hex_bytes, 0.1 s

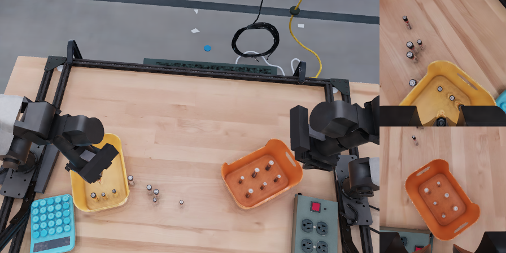R 295 773 293, -45 89 5, 10 0 99, 33. L -224 875 285, 42 84 -35, -59 -4 -81, 11. Camera 967, 2 90 44, 100 -2 0

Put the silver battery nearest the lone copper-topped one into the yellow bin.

80080080080080080090E7C180A8408128067F1FFF
